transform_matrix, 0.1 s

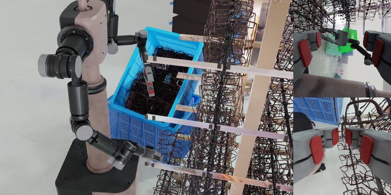R 375 -171 491, 26 60 -76, 94 -35 4, 23. L 319 144 761, 25 -94 -22, -6 -24 97, 106. Camera 448 -1503 1821, -8 82 -56, 100 10 0
right matrix: 0.237 0.937 0.256 0.375 0.721 -0.346 0.600 -0.171 0.651 0.043 -0.758 0.491; gripper: 0.023
left matrix: 0.967 -0.063 0.246 0.319 0.224 -0.244 -0.944 0.144 0.119 0.968 -0.222 0.761; gripper: 0.106

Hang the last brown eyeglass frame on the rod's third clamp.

right matrix: 0.238 0.937 0.255 0.375 0.721 -0.346 0.600 -0.172 0.650 0.041 -0.759 0.491; gripper: 0.026
